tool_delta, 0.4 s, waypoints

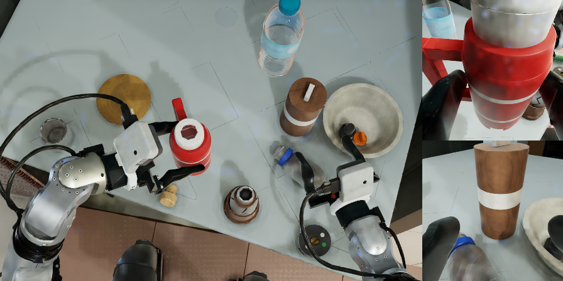R 183 853 250, -31 14 94, 95 2 32, 69. L -34 749 225, 87 34 37, 39 -1 -92, 59. Camera 937, 0 95 30, 100 0 0

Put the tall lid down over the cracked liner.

R512500509501505499501 L500500500500500500487
